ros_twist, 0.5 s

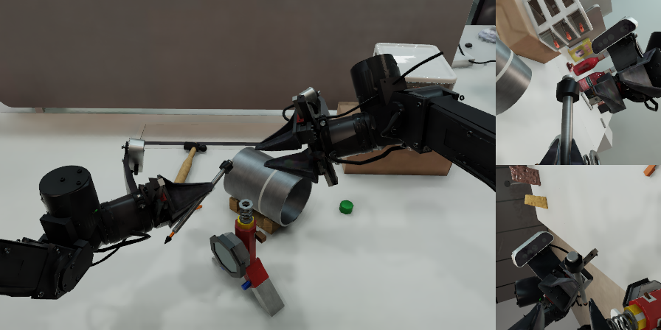R 433 -28 234, 12 91 -39, 1 -40 -92, 31. L 401 68 195, 51 -86 -1, -41 -25 88, 8. Camera -43 1 606, 77 0 -63, 0 -100 0

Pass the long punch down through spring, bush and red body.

right_twist: {linear: {x: 0.001, y: 0.000, z: 0.001}, angular: {x: 0.00, y: 0.00, z: 0.00}}
right_gripper: {position: 0.033}
left_twist: {linear: {x: 0.001, y: 0.000, z: 0.001}, angular: {x: 0.00, y: 0.00, z: 0.00}}
left_gripper: {position: 0.000}
